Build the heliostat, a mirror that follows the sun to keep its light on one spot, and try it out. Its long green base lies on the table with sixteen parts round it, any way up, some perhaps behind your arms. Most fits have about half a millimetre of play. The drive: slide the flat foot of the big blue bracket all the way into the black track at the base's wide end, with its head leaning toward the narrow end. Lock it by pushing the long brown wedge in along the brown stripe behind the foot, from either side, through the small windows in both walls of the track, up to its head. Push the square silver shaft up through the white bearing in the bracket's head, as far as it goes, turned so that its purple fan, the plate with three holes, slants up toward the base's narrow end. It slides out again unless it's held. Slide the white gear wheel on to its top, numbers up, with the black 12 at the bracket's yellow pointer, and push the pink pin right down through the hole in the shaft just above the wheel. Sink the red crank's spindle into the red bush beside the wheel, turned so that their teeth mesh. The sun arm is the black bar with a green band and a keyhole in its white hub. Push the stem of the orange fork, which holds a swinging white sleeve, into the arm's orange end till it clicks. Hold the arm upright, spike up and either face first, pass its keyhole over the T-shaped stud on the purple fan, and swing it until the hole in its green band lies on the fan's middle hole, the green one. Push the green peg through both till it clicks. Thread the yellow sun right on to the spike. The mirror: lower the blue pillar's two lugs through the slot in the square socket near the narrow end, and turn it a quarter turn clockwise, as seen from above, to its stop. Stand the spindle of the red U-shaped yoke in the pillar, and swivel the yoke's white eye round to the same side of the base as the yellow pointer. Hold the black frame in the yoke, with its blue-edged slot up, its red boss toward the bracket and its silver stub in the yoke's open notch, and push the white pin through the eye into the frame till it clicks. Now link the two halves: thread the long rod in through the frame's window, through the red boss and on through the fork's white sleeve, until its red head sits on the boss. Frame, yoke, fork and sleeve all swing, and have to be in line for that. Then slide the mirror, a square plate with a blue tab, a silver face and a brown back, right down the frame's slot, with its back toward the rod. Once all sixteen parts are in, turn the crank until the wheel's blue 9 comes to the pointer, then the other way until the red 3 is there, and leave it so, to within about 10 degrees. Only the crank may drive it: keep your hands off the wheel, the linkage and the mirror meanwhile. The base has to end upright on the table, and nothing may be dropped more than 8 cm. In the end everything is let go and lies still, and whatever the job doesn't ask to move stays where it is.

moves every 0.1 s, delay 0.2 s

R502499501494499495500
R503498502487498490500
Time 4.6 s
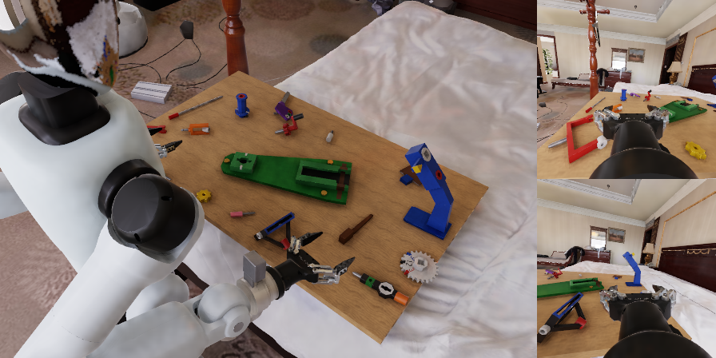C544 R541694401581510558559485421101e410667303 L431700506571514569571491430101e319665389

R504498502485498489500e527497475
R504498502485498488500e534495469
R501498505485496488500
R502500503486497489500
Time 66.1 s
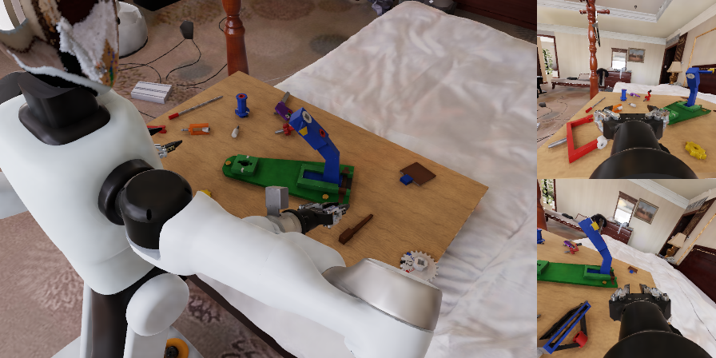C544 R545694428567542561574465443031e536620313 L431700506571514569571491430101e319665389

R498514492500507517500
R498515492500507517500
R499515492500507517500
R501515492499506515500
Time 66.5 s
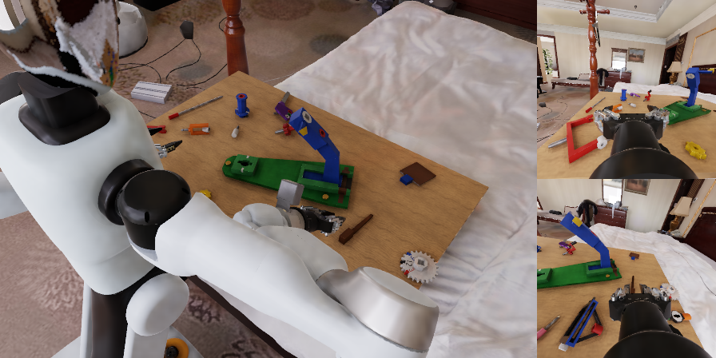C544 R543701424559559555575485435031e533619308 L431700506571514569571491430101e319665389

R503509495499504509500
R505508499500502505500
R505510502500501503500
R506510501500502503500
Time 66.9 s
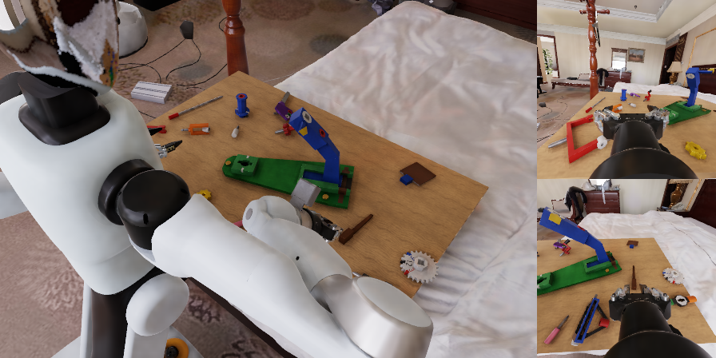C544 R542706422552569551572497431031e531619305 L431700506571514569571491430101e319665389

R503509501500501503500
R504508501499501502500
R503508501499501502500
R503507502500501502500
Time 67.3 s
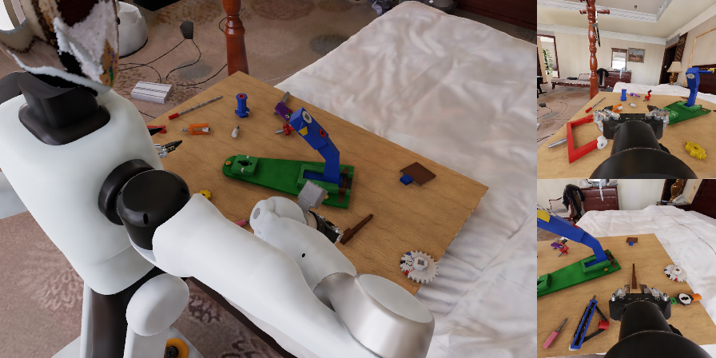C544 R544710422550571550571499430031e532619306 L431700506571514569571491430101e319665389

R503507501
R502504500
R501502500
hold
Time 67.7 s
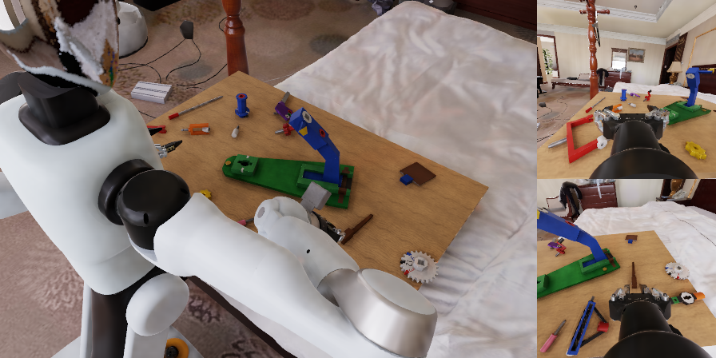C544 R544712423549572549570501429031e533619309 L431700506571514569571491430101e319665389

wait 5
R506510506499501501500
R511517511
R512515510
R510513507
R509512507
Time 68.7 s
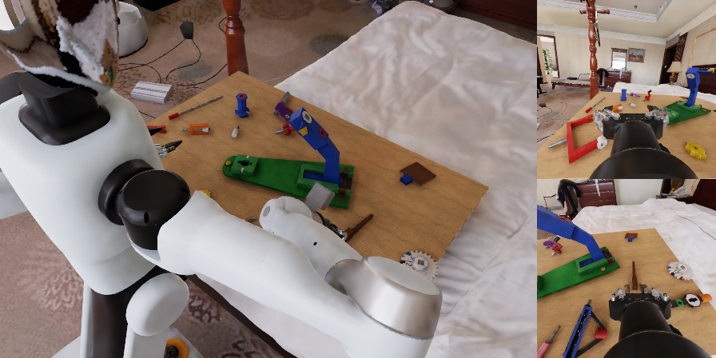C544 R548717426549573548570501428031e537619314 L431700506571514569571491430101e319665389

R508510506
R506508504
R505506504
R503504502
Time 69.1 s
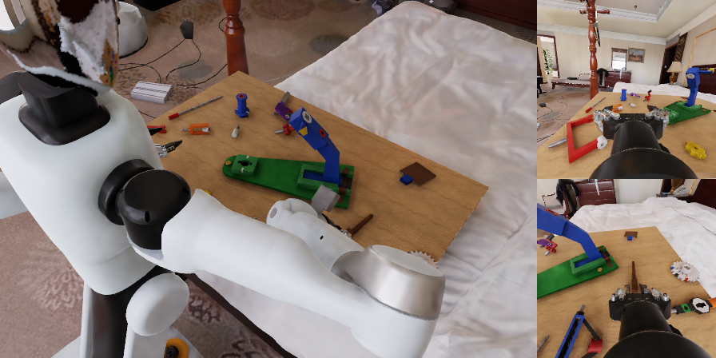C544 R550721429549573548570501428031e539619318 L431700506571514569571491430101e319665389

R503503502
R503504503
R504505504
R504505504
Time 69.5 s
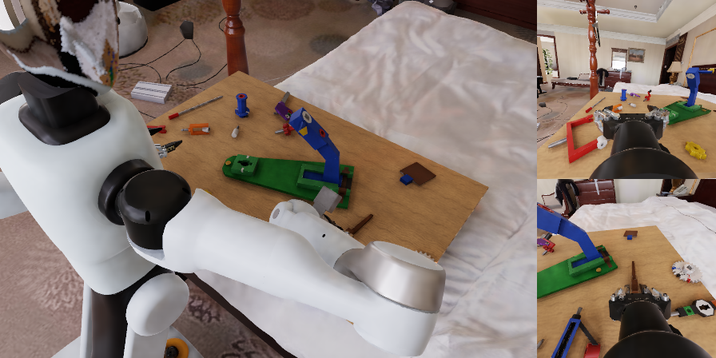C544 R552723430549573548570500428031e540620320 L431700506571514569571491430101e319665389

R502503502
hold
hold
hold
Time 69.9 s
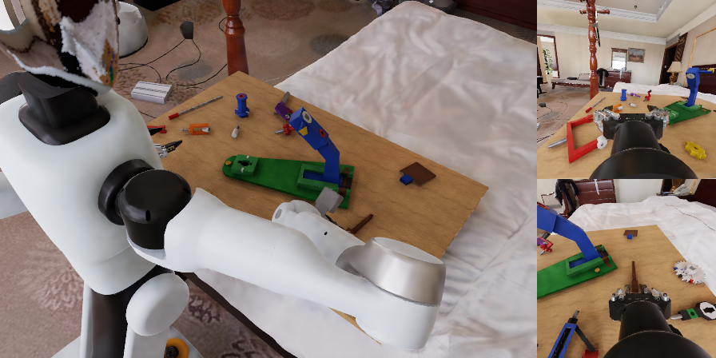C544 R552724430549573548570500428031e541620322 L431700506571514569571491430101e319665389

R500499500500501500469
R500499500500501500469
R500500500500500500480
R500500500500500500483
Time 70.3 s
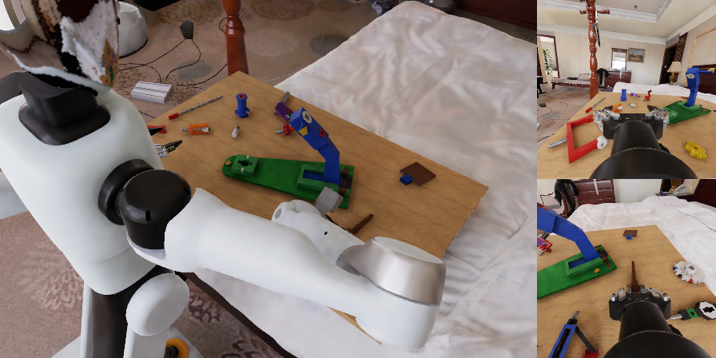C544 R553724430549573548569500428018e541620322 L431700506571514569571491430101e319665389

R500500500500500500483
R500500500500500500483
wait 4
R500489500
R500479500
R499470503501494500490
R497469504501489500490
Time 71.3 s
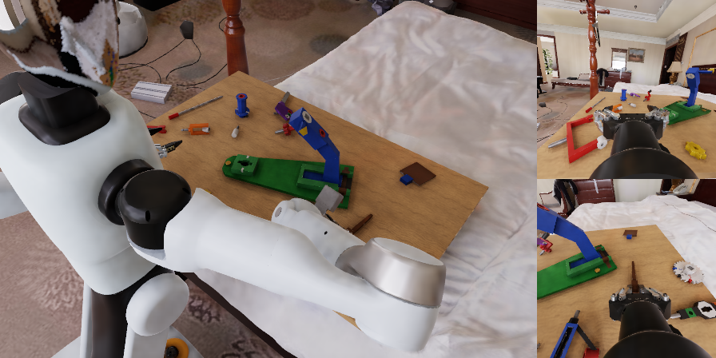C544 R552721430549573547569500428018e539619319 L431700506571514569571491430101e319665389

R498478504501486499490
R496489506502483499490
R497498503501483499490
R499501501500484499490
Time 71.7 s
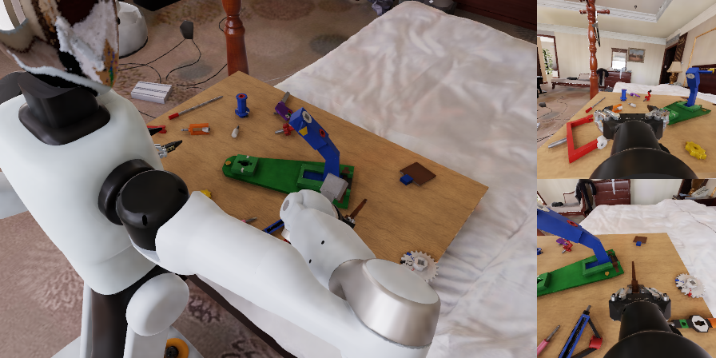C544 R549712433537572558584501445018e533618308 L431700506571514569571491430101e319665389

R498502502500484499490
R498503502500484499490
R499508503500490499490
R501511503500497500490
